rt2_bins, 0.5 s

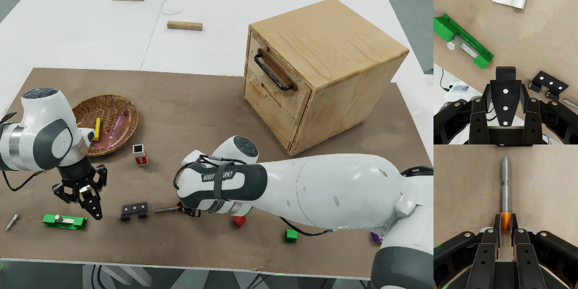R 350 122 18, -9 51 -85, 98 19 1, 14. L 323 373 99, -28 -4 -96, 62 -77 -15, 43. Camera -2 -3 862, 57 3 -82, 5 -100 0

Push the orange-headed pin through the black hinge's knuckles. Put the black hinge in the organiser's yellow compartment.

0 128 129 128 128 128 128 247 114 82 113 109 136 85 159
